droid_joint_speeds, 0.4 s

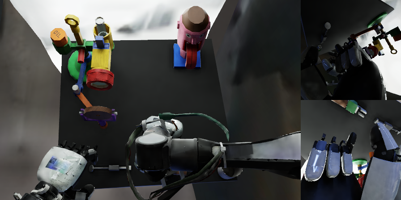R joints -9 -89 47 -42 -86 41, 304 -4 72, -15 63 -76, -80 37 47, 38, tips 42 98 62, 44 35 68, 24 70 -1, 38 69 -17, 50 68 -32. L joints 78 -43 24 -25 -73 73, 269 139 68, 0 -63 -78, 98 -16 14, 48, tips 21 -104 78, 21 -28 79, 20 -72 15, 37 -71 4, 53 -69 -8. Camera 150 -3 854, 37 -2 -93, -3 -100 0

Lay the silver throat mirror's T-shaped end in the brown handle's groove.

[0.00, 0.00, 0.00, 0.00, 0.00, 0.00, 0.52, 0.000, 0.000, 0.000, 0.000, 0.000, 0.000, 0.000, 0.000, 0.000, 0.000, 0.000, 0.000, 0.000, 0.000, 0.000, -0.19, -0.10, 0.11, -0.28, 0.23, -0.16, 0.54, 0.000, 0.000, 0.000, 0.000, 0.000, 0.000, 0.000, 0.000, 0.000, 0.000, 0.000, 0.000, 0.000, 0.000, 0.000]
